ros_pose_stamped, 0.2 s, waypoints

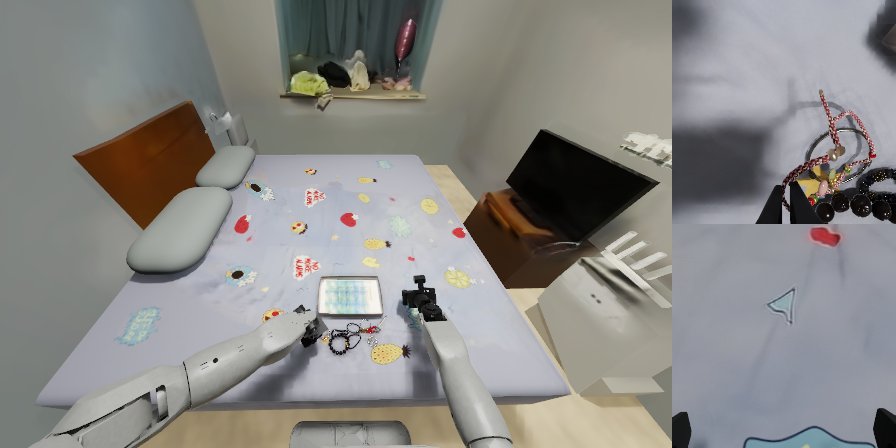R 601 -299 88, 79 -9 -61, -1 -99 14, 89. L 428 146 59, 14 -3 -99, 60 -79 11, 4. Base. Camera 155 62 952, 71 0 -70, 0 -100 0
right_pose: {position: {x: 0.6009, y: -0.2991, z: 0.0881}, orientation: {x: 0.896, y: 0.026, z: 0.439, w: 0.066}}
right_gripper: {position: 0.0890}
left_pose: {position: {x: 0.4285, y: 0.1456, z: 0.0594}, orientation: {x: 0.944, y: 0.322, z: 0.062, w: 0.037}}
left_gripper: {position: 0.0042}
base: {forward: 0.0000, left: 0.0000, turn_left: 0.000}

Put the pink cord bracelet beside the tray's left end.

right_pose: {position: {x: 0.6010, y: -0.2991, z: 0.0879}, orientation: {x: 0.896, y: 0.026, z: 0.439, w: 0.066}}
right_gripper: {position: 0.0889}
left_pose: {position: {x: 0.4292, y: 0.1484, z: 0.0851}, orientation: {x: 0.940, y: 0.322, z: 0.102, w: 0.053}}
left_gripper: {position: 0.0000}
